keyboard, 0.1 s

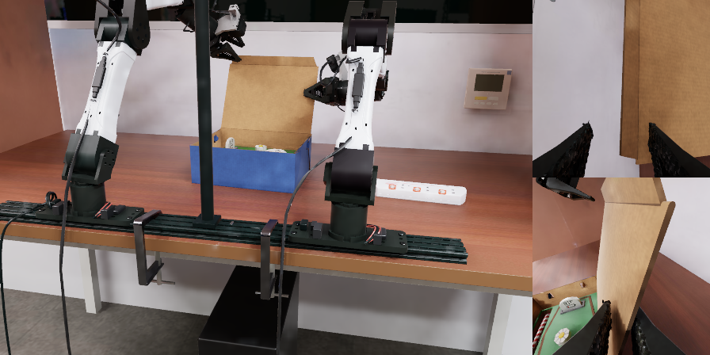R 118 165 1251, -89 11 44, 46 24 86, 13. L -77 61 1325, 71 57 42, -19 72 -66, 45. Camera 367, 0 31 95, 100 -1 0

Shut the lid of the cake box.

R> x1 L> d1 f2 w1
